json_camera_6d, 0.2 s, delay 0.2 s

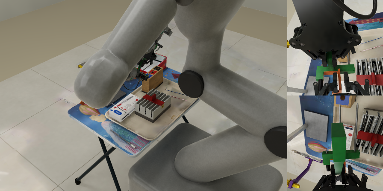R -9 -137 1236, -37 72 58, 81 56 -18, 10. L -18 -94 1226, 25 -6 97, 82 55 -18, 13. Camera 860, 0 -80 -61
{"right": {"position": [-0.009, -0.137, 1.236], "rotation": [0.451, -0.404, 0.796, 0.811, 0.559, -0.175], "gripper": 0.010}, "left": {"position": [-0.018, -0.094, 1.226], "rotation": [0.520, -0.833, -0.190, 0.816, 0.550, -0.176], "gripper": 0.013}}

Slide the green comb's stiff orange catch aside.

{"right": {"position": [-0.009, -0.138, 1.236], "rotation": [0.451, -0.405, 0.796, 0.811, 0.558, -0.176], "gripper": 0.000}, "left": {"position": [-0.020, -0.096, 1.219], "rotation": [0.522, -0.832, -0.188, 0.816, 0.551, -0.174], "gripper": 0.012}}
